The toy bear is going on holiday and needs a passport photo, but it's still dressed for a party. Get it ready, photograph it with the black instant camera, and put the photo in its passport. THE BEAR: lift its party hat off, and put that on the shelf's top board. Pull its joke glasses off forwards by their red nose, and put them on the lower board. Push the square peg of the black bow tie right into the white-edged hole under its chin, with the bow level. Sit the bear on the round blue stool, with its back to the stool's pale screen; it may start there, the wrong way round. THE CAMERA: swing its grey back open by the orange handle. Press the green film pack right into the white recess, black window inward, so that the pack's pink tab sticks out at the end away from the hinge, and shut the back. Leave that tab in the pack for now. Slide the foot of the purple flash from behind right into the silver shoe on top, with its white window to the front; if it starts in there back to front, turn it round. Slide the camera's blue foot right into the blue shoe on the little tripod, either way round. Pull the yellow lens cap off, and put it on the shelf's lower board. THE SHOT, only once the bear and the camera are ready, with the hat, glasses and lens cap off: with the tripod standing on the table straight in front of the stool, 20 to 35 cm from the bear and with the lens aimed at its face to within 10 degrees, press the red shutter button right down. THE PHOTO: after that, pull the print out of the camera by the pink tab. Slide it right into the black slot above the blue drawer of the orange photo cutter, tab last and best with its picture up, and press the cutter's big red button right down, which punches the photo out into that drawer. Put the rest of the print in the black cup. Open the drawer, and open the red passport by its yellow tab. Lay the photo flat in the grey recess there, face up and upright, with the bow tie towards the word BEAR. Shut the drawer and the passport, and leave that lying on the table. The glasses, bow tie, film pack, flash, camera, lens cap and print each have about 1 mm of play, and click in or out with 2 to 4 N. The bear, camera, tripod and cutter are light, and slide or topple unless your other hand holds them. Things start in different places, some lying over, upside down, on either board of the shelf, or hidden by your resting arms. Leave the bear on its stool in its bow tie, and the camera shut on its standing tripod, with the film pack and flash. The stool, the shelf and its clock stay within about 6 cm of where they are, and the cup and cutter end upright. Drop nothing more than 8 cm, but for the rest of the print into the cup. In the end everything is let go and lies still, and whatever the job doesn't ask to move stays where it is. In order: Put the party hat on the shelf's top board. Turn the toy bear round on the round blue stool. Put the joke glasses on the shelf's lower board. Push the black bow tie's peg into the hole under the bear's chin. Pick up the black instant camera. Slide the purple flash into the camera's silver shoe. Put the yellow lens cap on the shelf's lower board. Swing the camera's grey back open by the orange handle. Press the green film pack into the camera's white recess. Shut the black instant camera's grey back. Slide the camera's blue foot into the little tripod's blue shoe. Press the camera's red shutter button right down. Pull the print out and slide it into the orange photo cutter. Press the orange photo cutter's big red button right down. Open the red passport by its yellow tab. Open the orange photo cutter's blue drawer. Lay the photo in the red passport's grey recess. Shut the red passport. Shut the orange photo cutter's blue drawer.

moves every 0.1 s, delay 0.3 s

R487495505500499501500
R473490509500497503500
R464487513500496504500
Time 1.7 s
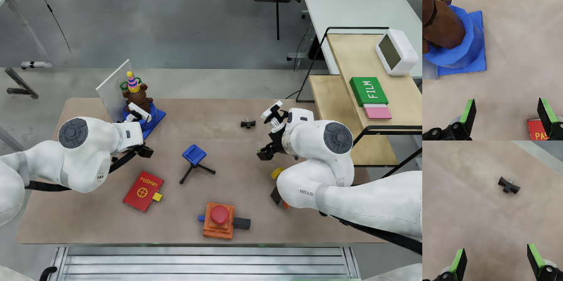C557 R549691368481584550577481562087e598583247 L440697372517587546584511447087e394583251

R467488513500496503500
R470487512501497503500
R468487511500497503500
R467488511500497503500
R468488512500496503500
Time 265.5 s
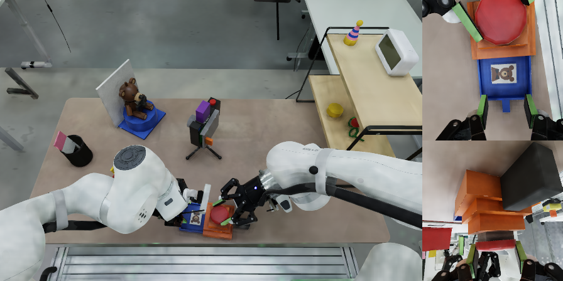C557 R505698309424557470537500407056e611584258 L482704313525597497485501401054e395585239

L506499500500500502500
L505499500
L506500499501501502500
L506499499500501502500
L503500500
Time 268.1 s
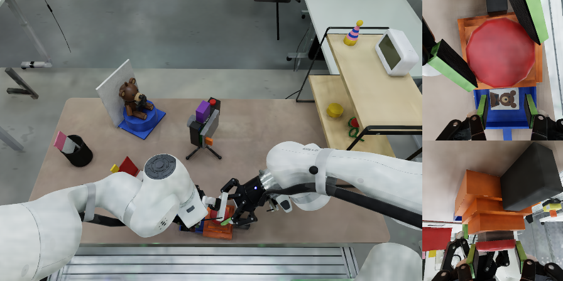C557 R505698309424557470537500407056e611584258 L489712312520598498483501401054e403584249

L502507501
L502505500
L502503500
hold
hold
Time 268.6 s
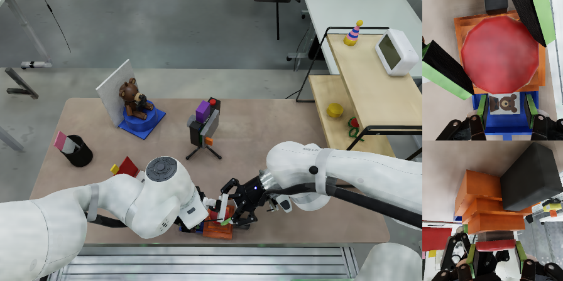C557 R505698309424557470537500407056e611584258 L490716312520598498483501401054e404584251

L501500501501499500460
L501500501501499500460
L500501500500500500460
L500501500500500500460
L500501500500500500460
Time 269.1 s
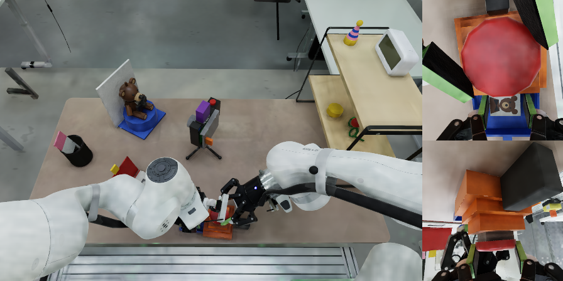C557 R505698309424557470537500407056e611584258 L490715312520598499484502401044e405584251

L500501500500500500460
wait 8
L500490500
L500478500
L500468500
L500466498
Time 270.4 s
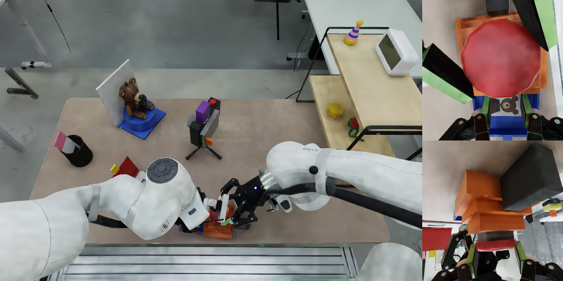C557 R505698309424557470537500407056e611584258 L490715312520598498484502401044e404584250

L500482498
L500494500
hold
L501498501
L501497500
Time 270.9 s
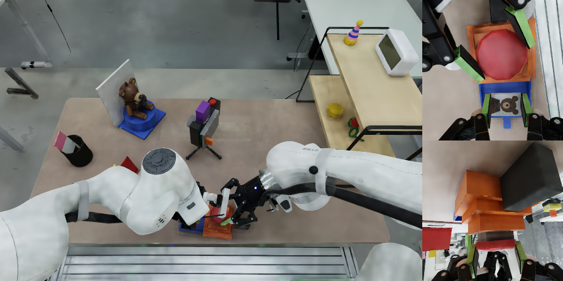C557 R505698309424557470537500407056e611584258 L490705312520598498484501401044e400584244

L501497500
L500498500
hold
hold
hold
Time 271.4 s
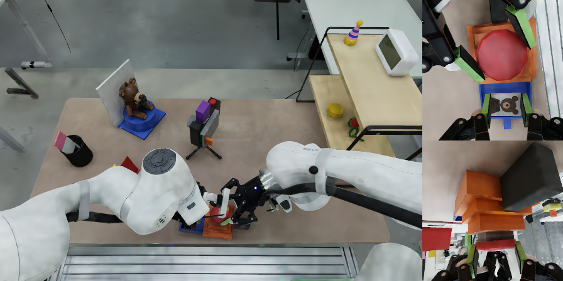C557 R505698309424557470537500407056e611584258 L490705312520598499484502401044e400584243

L495498505500492500490
L489496510500483500490
L485495514500481500490
L486496512500481500490
L488497512500481500490
L488497512501481500490
L487497512501481500490
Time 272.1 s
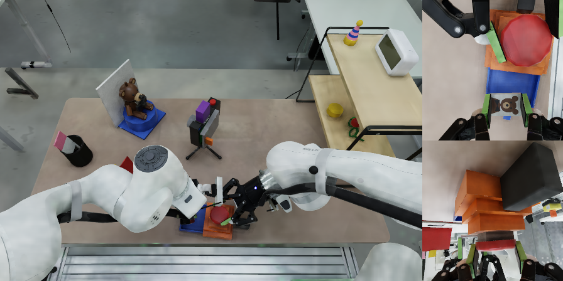C557 R505698309424557470537500407056e611584258 L485703317520598503511501401044e399584240

L486498512501481500490
L487498512501481500490
L487499511501481500490
L488499510501481500490
L487500510500481500490
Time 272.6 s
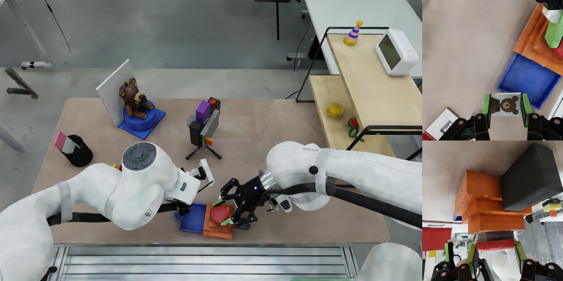C557 R505698309424557470537500407056e611584258 L478701323518598510545501411044e399585235

L488500509500481501490
L488501509500482501490
L488501508501481501490
L487501507501481500490
L487502507501481500490
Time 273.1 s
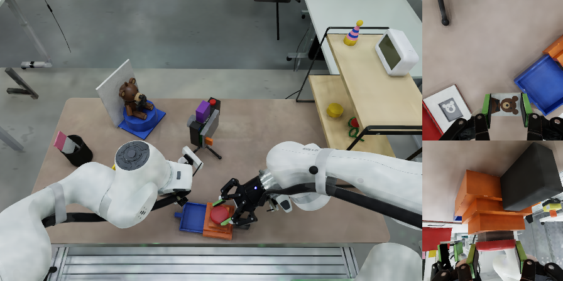C557 R505698309424557470537500407056e611584258 L472701328513598515573501432044e401586232

L488501507501481500490
L488502508500481500490
L488501508500481501490
L488502508500481501490
L489501508501481501490
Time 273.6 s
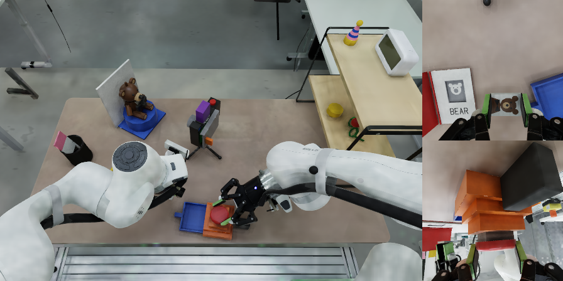C557 R505698309424557470537500407056e611584258 L466701332508598520593500462044e404588228

L488501507500482500490
L487501507500481500490
L488501507500481500490
L489501507501481501490
L489502507500481501490
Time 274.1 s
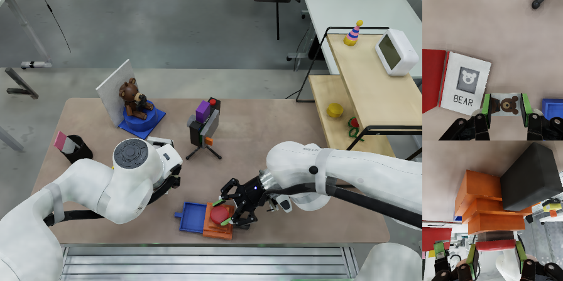C557 R505698309424557470537500407056e611584258 L459702336501598521600500497044e409589227

L488502507500481500490
L489503506500481500490
L490504505500481500490
L490504504500481501490
L489504504500482500490
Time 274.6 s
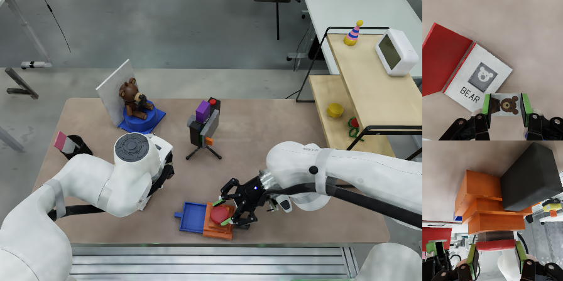C557 R505698309424557470537500407056e611584258 L453703339493598520594500533044e414590227

L489506503500482500490
L490507502500481500490
L490507502500481500490
L491507502500481500490
L495504501500489500490
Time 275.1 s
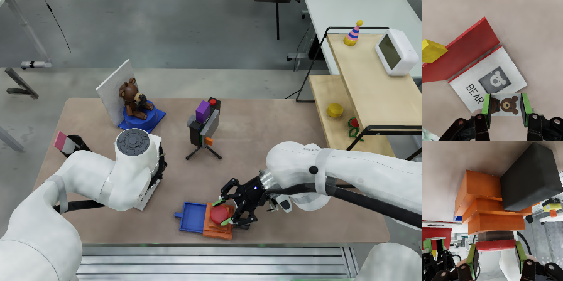C557 R505698309424557470537500407056e611584258 L447705341487598516577500564044e418590229

L497504500500491500490
L496504500500489500490
L493506501500488500490
L497503502500494500490
L499503500500494500490
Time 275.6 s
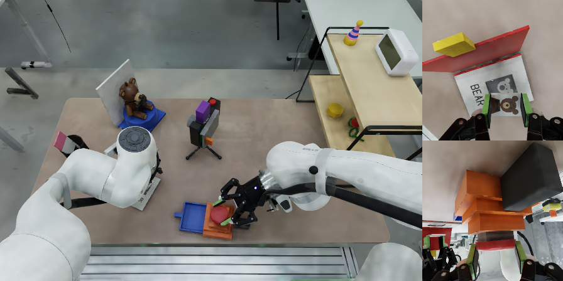C557 R505698309424557470537500407056e611584258 L443708341483598513559500581044e422591230

L497504500499491500490
L495505501499490500490
L496504502500491499490
L500503501500496499490
L502502500
